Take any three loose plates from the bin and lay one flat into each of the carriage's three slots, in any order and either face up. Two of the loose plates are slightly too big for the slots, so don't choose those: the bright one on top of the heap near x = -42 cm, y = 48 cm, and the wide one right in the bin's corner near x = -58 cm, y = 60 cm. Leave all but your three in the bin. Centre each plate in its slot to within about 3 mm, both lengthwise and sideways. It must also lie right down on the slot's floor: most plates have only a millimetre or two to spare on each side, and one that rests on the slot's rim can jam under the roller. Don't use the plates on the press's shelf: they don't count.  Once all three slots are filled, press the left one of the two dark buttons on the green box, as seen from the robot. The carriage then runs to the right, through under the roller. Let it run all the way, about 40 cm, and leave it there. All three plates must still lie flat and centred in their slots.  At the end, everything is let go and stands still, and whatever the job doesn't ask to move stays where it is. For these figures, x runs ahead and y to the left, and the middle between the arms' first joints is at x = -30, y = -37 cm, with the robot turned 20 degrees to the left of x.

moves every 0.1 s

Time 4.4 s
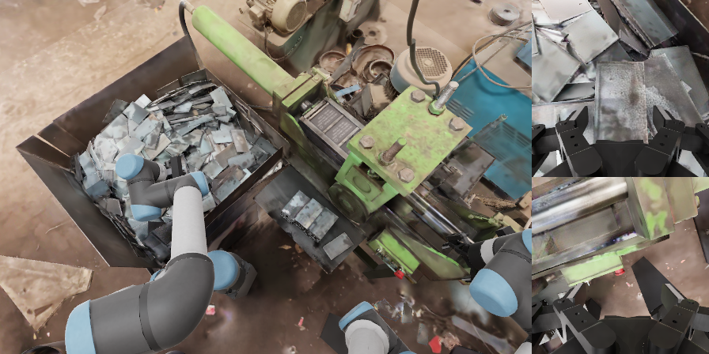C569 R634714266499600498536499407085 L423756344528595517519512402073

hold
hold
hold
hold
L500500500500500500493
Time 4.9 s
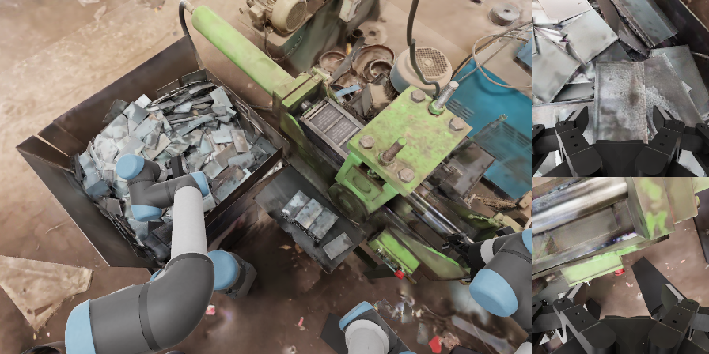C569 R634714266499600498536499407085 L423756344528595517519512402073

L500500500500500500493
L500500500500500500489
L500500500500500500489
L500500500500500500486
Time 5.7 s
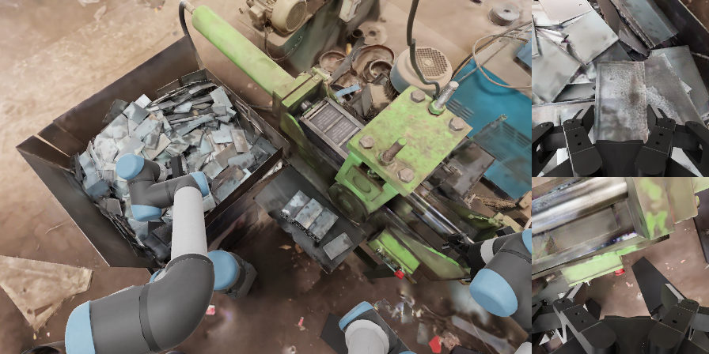C569 R634714266499600498536499407085 L423755345527595517519512402060

L499494497499500500491
L500486498499500500492
L500477499
L506455503499496499490
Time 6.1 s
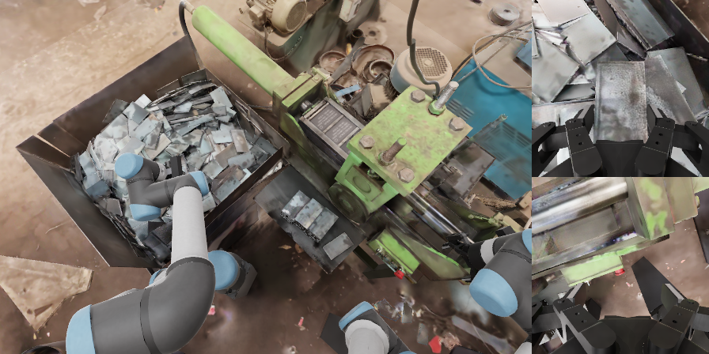C569 R634714266499600498536499407085 L423753344528595516519511402059

L511435506499493497490
L528422513497489496490
L544416519496486495490
L565427526496485495490
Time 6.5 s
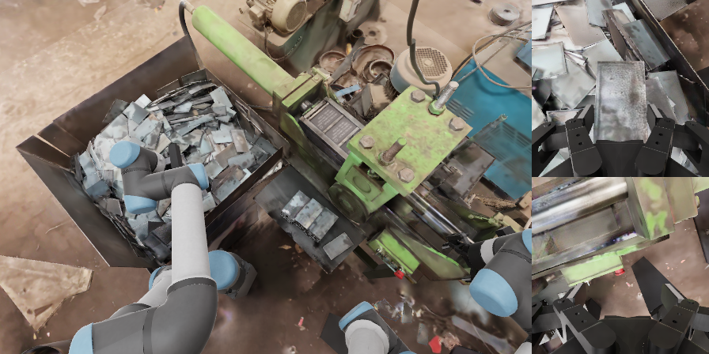C569 R634714266499600498536499407085 L429737346529594515526507404059

L582441531496485495490
L594456534496486495490
L601467536496487496490
L605473536497487496490
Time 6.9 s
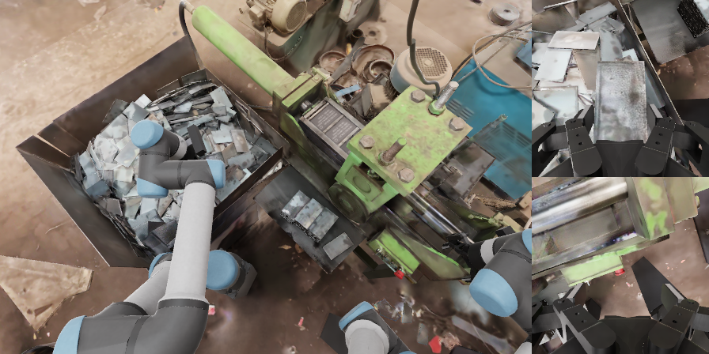C569 R634714266499600498536499407085 L450726354531594515538502408059

L607477537497487496490
L608478538497487496490
L609479538497487495490
L609479538497487495490
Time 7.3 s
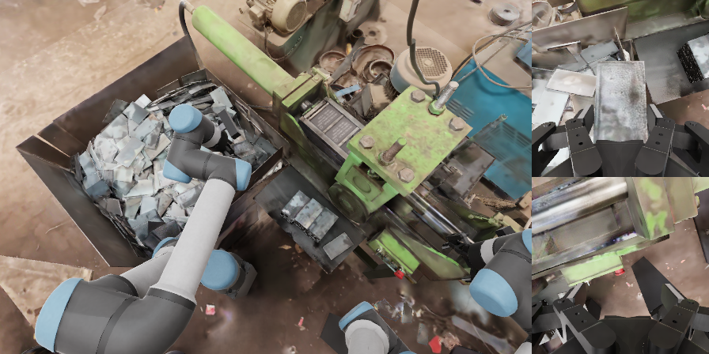C569 R634714266499600498536499407085 L475722363532594515548498412059

L610480538497487495490
L610480538497488495490
L610480539497488496490
L610481539496488496490
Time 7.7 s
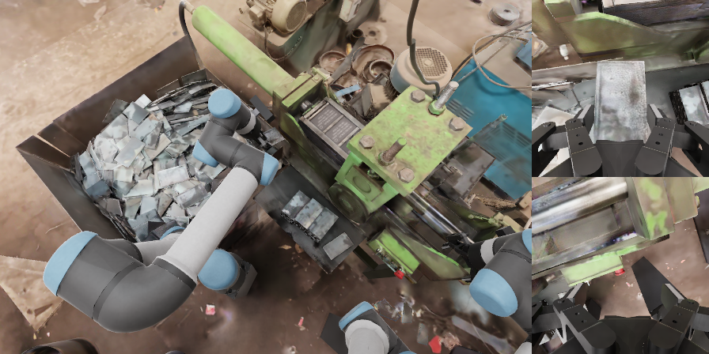C569 R634714266499600498536499407085 L501718372533593516557493418059

L610481539496487496490
L608484542496488496490
L607487544497488496490
L600496549498490496490
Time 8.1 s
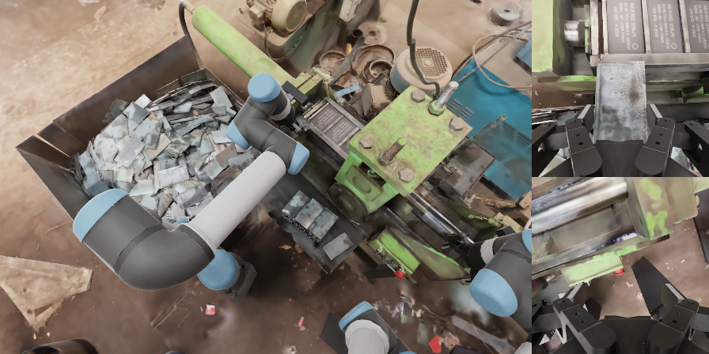C569 R634714266499600498536499407085 L527715381534593516565489424059

L594503552498492496490
L577512547499494497490
L562518542499496498490
L544519532
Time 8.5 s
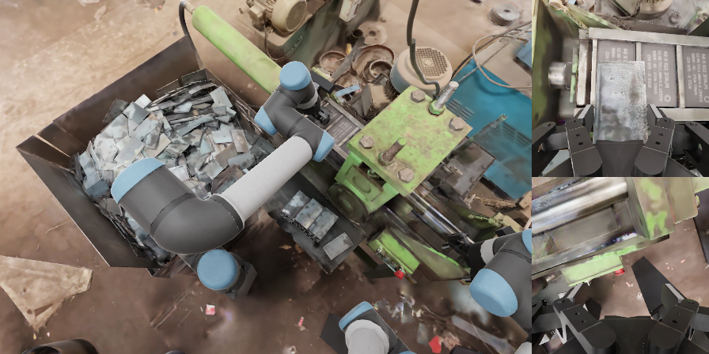C569 R634714266499600498536499407085 L547717392535592516568486428059

L530519524
L518513515
L511507509
L506503506
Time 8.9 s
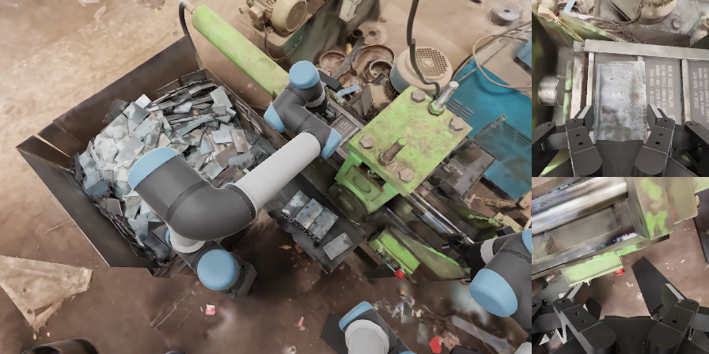C569 R634714266499600498536499407085 L552722396535592516569486429059

L504499504
L502498503
L502497502
L501497502
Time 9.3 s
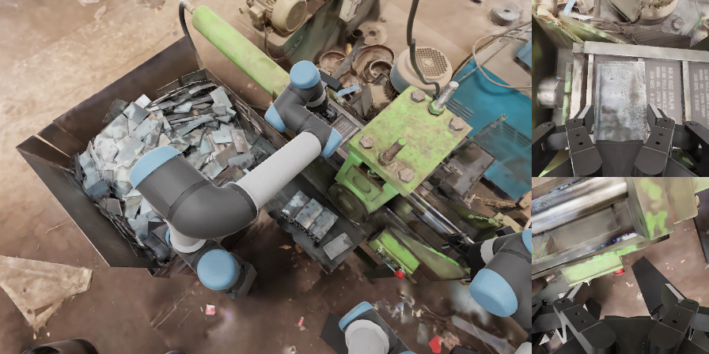C569 R634714266499600498536499407085 L553722397535592516569486429059

L501498501
hold
hold
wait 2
L502509503504499500490
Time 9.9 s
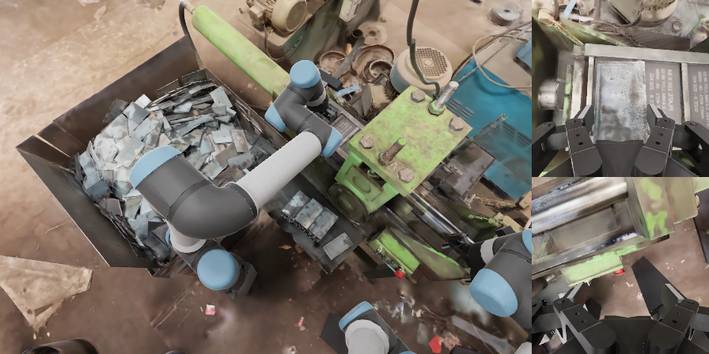C569 R634714266499600498536499407085 L553721397536592517569486429059

L505517506507499500490
L505520506507499500490
L504520504506499500490
L503517502503499500490
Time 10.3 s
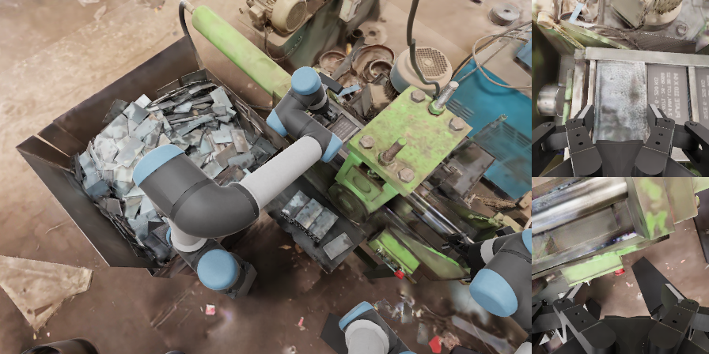C569 R634714266499600498536499407085 L554725399536591522570490429059

L501515501
L500512500
L500510500
L499508501
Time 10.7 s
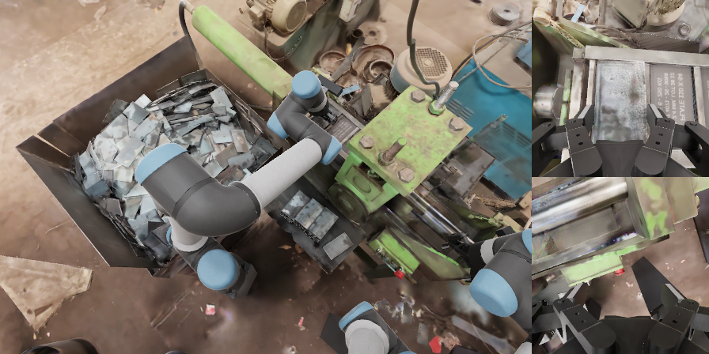C569 R634714266499600498536499407085 L555727399536590523570490429059

L498506503
L498505503
L499504504
L499502503
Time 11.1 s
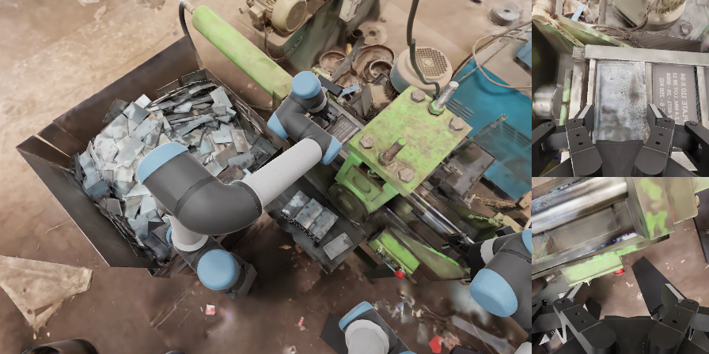C569 R634714266499600498536499407085 L555728399536591523570490429059

L499501503
L499501502
L498501501
L498501501
L498501501
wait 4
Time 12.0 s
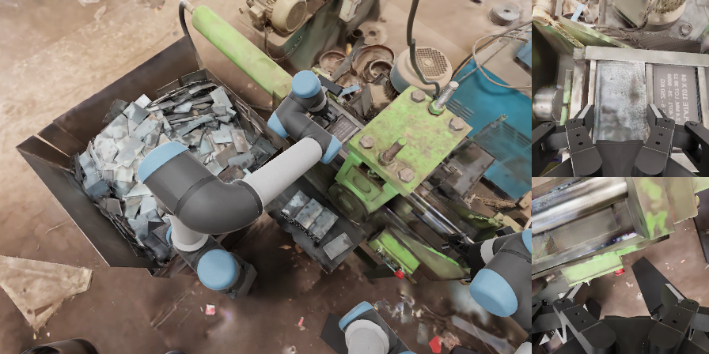C569 R634714266499600498536499407085 L555728400536590523570490429059

hold
L499500500500500500514
L499500500500500500509
L499500500500500500509
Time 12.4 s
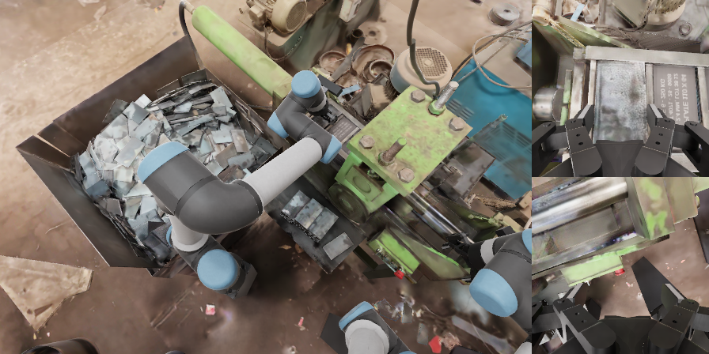C569 R634714266499600498536499407085 L555728400536590522570490429061

L499500500500500500509
L499500500500500500506
L499499500
L496491498
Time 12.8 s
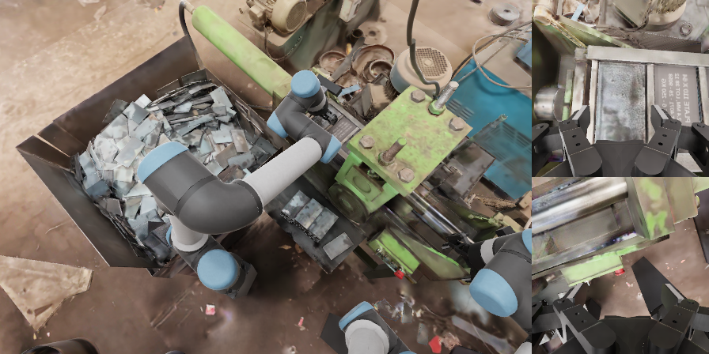C569 R634714266499600498536499407085 L554728400536590523570490429068

L492482496
L476468482501500501500
L462457470
L444458453502501502500
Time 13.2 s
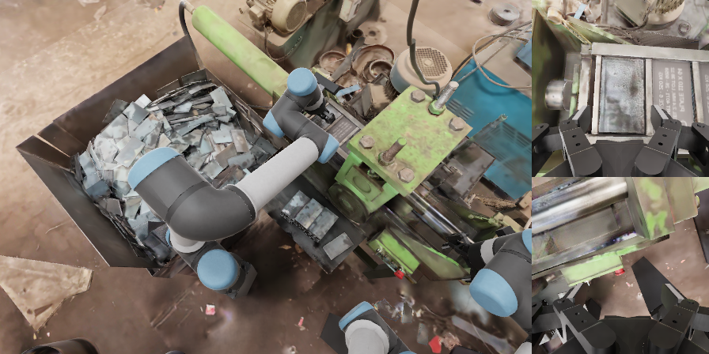C569 R634714266499600498536499407085 L550722397536591523570491429068

L430465441503501503500
L418480435504502504500
L410494434504502504500
L405507435505503505500
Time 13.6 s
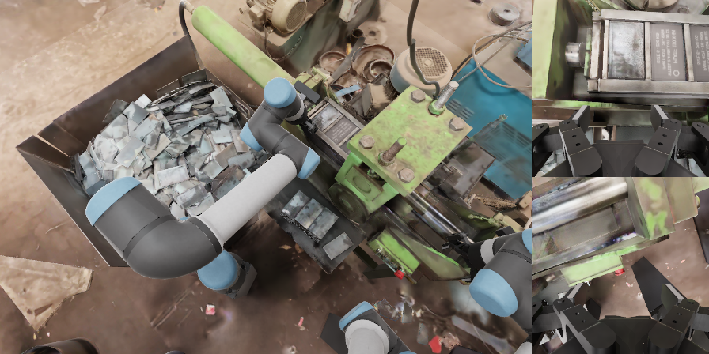C569 R634714266499600498536499407085 L531716383533591525569495428068

L402517438505503505500
L401522439505503505500
L400525440505503505500
L399527440505503505500
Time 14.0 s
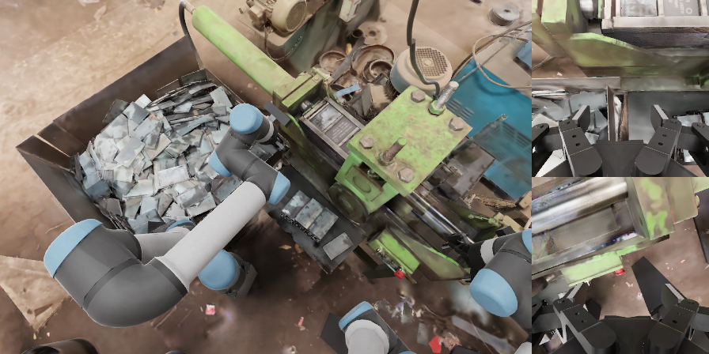C569 R634714266499600498536499407085 L507720369530591528567500426068

L399528440505503505500
L399528441505503506500
L400528441504503506500
L401528441504503506500
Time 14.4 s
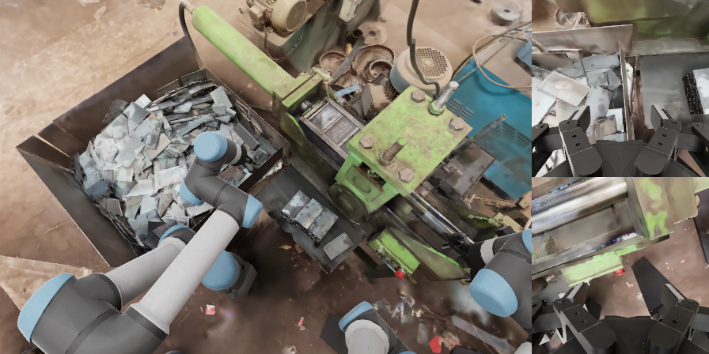C569 R634714266499600498536499407085 L482726355527591532565507425068

L401528441504503505500
L402528440505503505500
L402528440505503505500
L403527440505503505500
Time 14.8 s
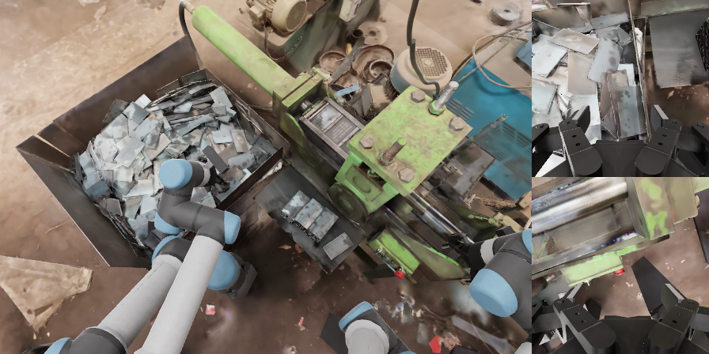C569 R634714266499600498536499407085 L457733342524591535563513424068

L404527441505503505500
L412525445504503505500
L419523449504502504500
L436518459503502503500
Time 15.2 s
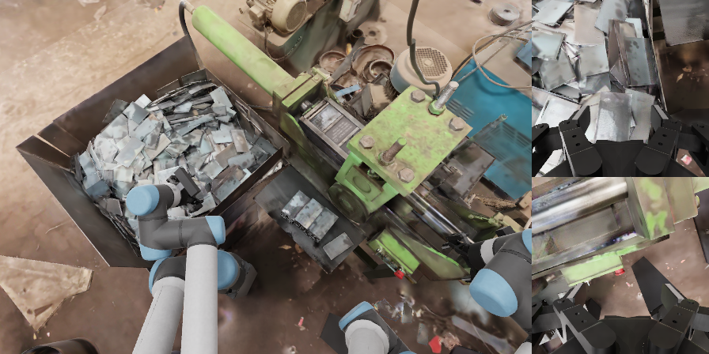C569 R634714266499600498536499407085 L435739329520590537561518423068

L451515468502501502500
L469510479
L482506487
L491504493
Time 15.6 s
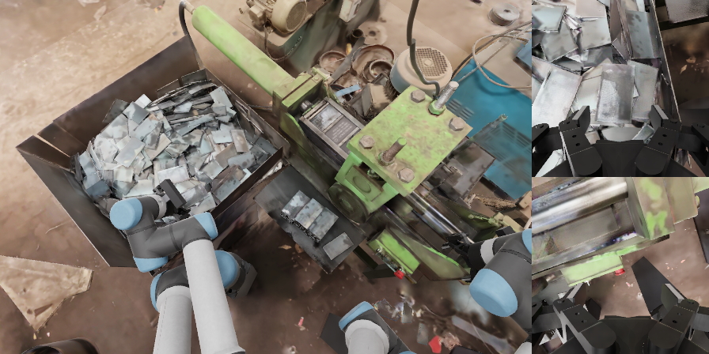C569 R634714266499600498536499407085 L426741323519590539560520423068

L496502497
L499502499
hold
hold
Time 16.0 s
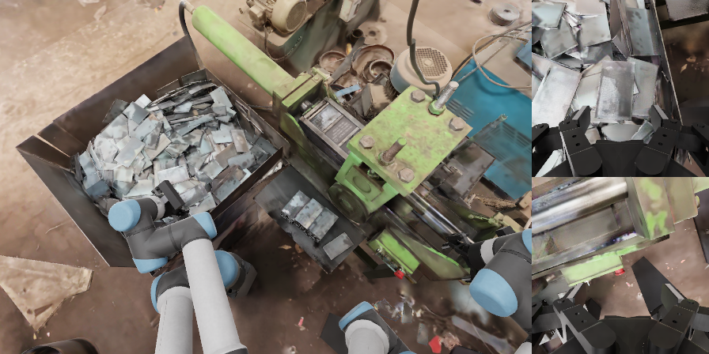C569 R634714266499600498536499407085 L425742322519590539560520423068

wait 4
L500505503500501500500
L501510506499502499500
L501522514497505497500
L502533521495507496500
L503540524495507496500
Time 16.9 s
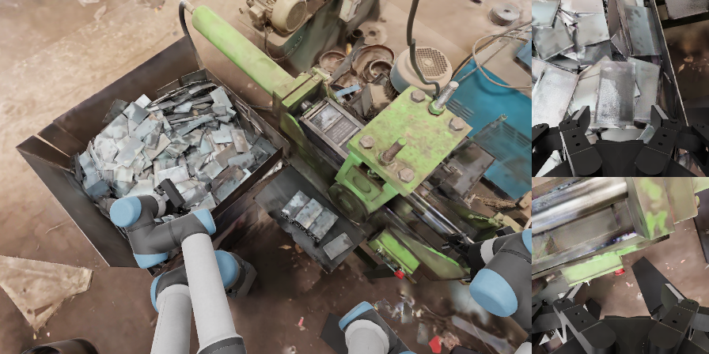C569 R634714266499600498536499407085 L425746325522591536558517420068

L505544525495507496500
L506539521497505497500
L506533516498503498500
L506525511
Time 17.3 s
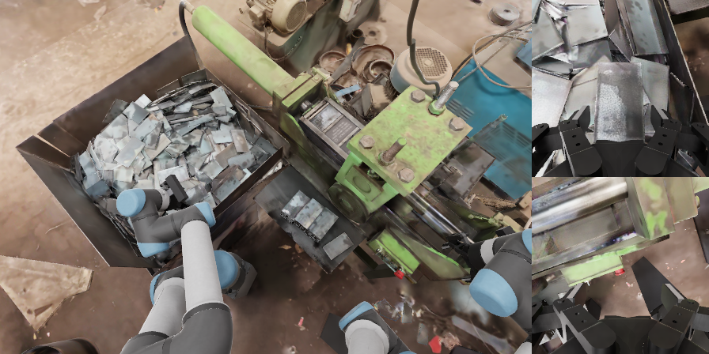C569 R634714266499600498536499407085 L426756330526591532555513417068

L505519508
L504513505
L502508503
L500500500
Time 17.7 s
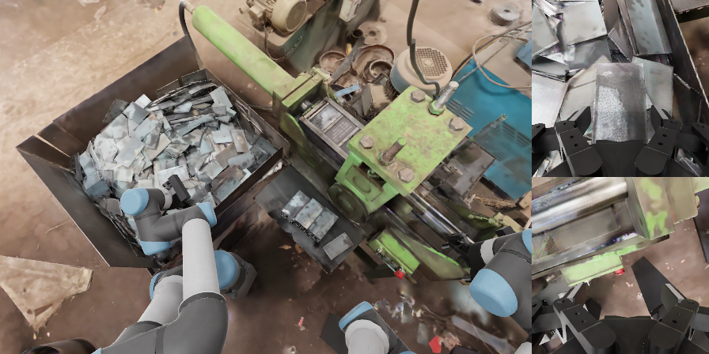C569 R634714266499600498536499407085 L427759331527591532555513417068

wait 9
L500498499
L500498499
L500497499
L500498500500500500493
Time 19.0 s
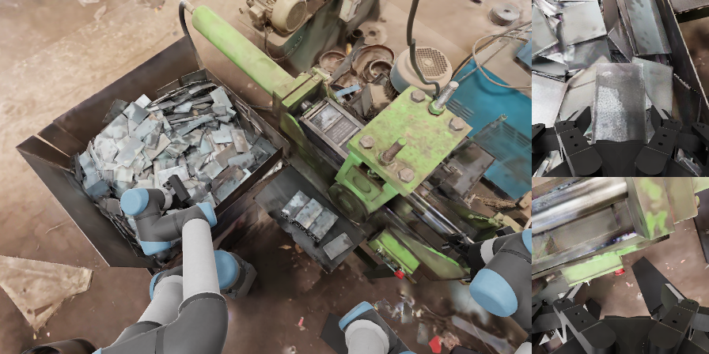C569 R634714266499600498536499407085 L427759331527591532555513417068

L500498500500500500493
L500498500500500500486
L500498500500500500486
L500498500500500500487
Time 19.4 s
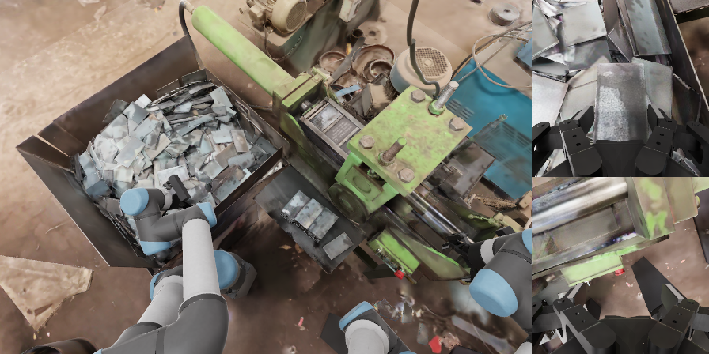C569 R634714266499600498536499407085 L427758331527591532555513417061

L500499500500500500490
L500498500500500500490
L500496500500500500491
L501488500
L501479500
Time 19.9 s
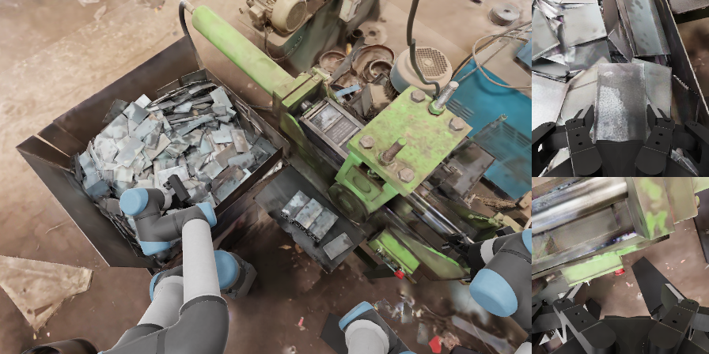C569 R634714266499600498536499407085 L427757331527591532555513417059

L507456503497498498490
L513435507495497496490
L531423513493496493490
L547417518491495492490
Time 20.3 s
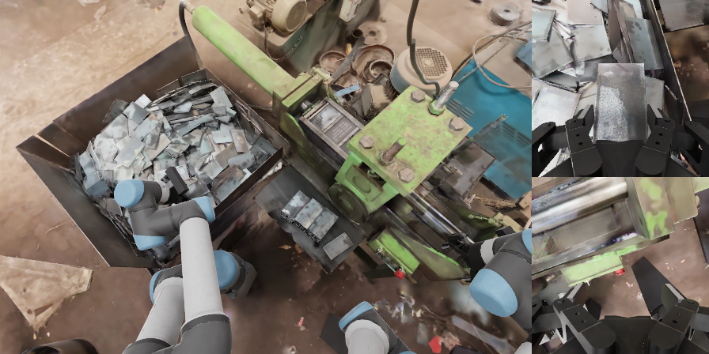C569 R634714266499600498536499407085 L431745333529591529557508418059

L569429524491494491490
L585442529491494491490
L597457532491495492490
L603467533492495492490
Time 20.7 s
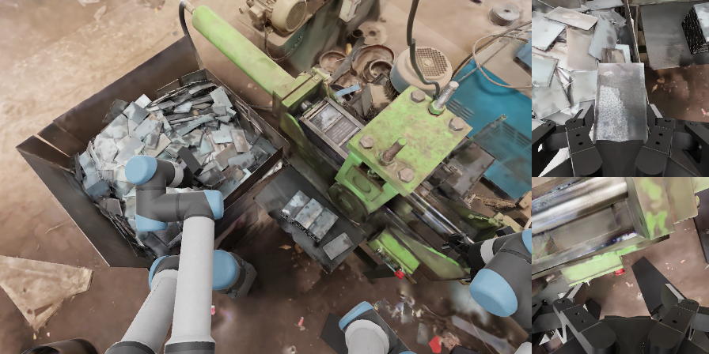C569 R634714266499600498536499407085 L449730339535591523561497421059

L607474534492495493490
L609477534492495493490
L610478535492495493490
L611479536492495492490
